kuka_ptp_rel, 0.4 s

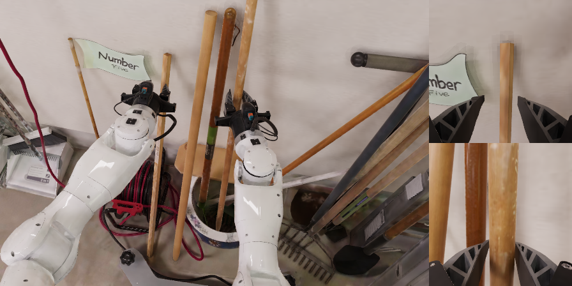R joints -56 -101 93 -47 -10 2 14, 714 -30 847, 93 32 -16, 31 -95 -9, 28. L joints 44 -67 -40 -55 -52 17 20, 720 194 832, 90 -1 -43, -5 -100 -8, 46. Camera 100 -62 1784, 44 7 -90, 15 -99 0

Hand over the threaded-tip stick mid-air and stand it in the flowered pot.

R: PTP_REL {A1 0.32, A2 1.43, A3 -3.01, A4 0.15, A5 3.57, A6 -0.57, A7 -1.59}
R: GRIP(0.0)
L: GRIP(46.5)
